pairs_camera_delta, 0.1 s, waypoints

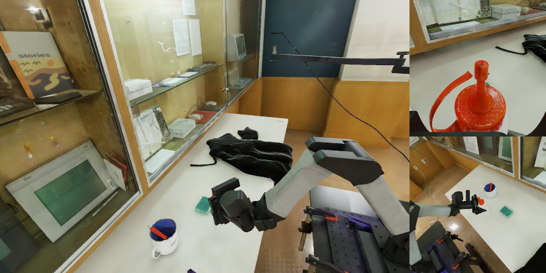R 50 278 749, -45 -5 89, 86 -30 41, 49. Camera 707, -7 -89 -46

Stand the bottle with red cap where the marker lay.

position x=-3 y=-4 z=-6 rotation rx=+0.5 ry=+0.6 rz=+1.8 grip=-10
